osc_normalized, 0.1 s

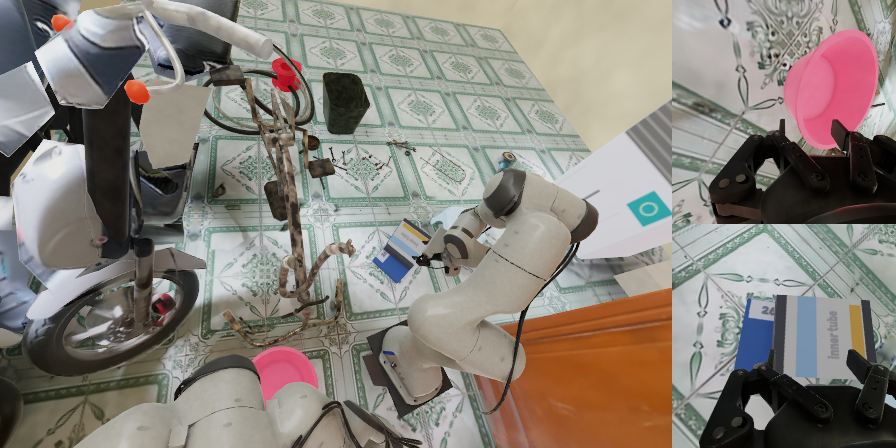R 323 -726 180, 51 12 -85, 51 -84 19, 88. L -120 -71 197, 46 22 -86, 77 38 51, 61. Camera 80 1 1229, 39 -34 -86, -38 -91 18

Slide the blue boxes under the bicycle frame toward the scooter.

[-0.015, -0.075, -0.029, 0.015, 0.029, -0.008, -0.99, 0.000, 0.000, 0.000, 0.000, 0.000, 0.000, -0.38]
